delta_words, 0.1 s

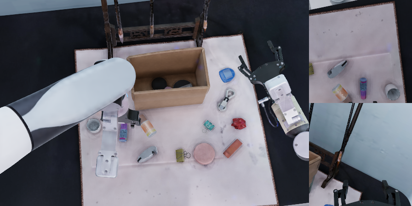R 254 853 445, -35 3 94, 86 -38 33, 69. L -79 907 284, 2 100 2, -100 2 5, 42. Camera 999, 0 94 35, 100 0 0

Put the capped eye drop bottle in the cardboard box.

L left 2 down 12 near 4 tipaway 0 close 1
